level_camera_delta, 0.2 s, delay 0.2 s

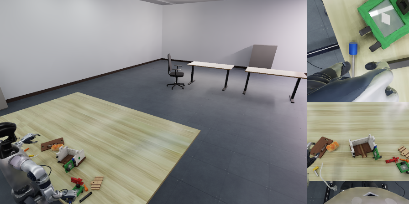R -557 1066 756, -6 99 8, 77 0 64, 22, tips -4 77 134, -2 113 132, -11 81 87, -26 81 86, -39 85 77. L -1025 895 1209, 61 60 51, 22 -75 62, 43, tips 0 70 136, -1 127 135, 12 82 88, 27 82 88, 40 85 79. Camera 1109, 0 41 91, 100 0 0

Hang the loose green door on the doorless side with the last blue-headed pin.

R497507487498504502498t500500500i500500500m500500500r500500500 L500500500500500500503t500500500i500500500r500500500l500500500
